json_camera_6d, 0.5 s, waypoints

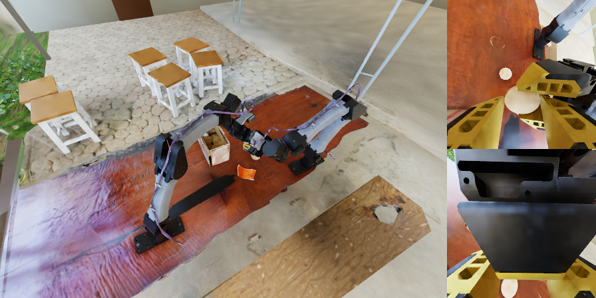R 118 -44 820, -65 -41 64, 52 -85 -1, 50. L 112 -52 820, 68 42 60, 51 32 -80, 50. Camera 806, 0 -62 -79
{"right": {"position": [0.118, -0.044, 0.820], "rotation": [-0.549, -0.323, -0.771, 0.520, -0.854, -0.013], "gripper": 0.050}, "left": {"position": [0.112, -0.052, 0.820], "rotation": [0.529, -0.848, -0.006, 0.509, 0.323, -0.798], "gripper": 0.050}}

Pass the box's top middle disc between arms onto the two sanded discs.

{"right": {"position": [0.118, -0.044, 0.820], "rotation": [-0.549, -0.322, -0.771, 0.520, -0.854, -0.013], "gripper": 0.048}, "left": {"position": [0.112, -0.052, 0.820], "rotation": [0.529, -0.848, -0.006, 0.509, 0.323, -0.798], "gripper": 0.048}}
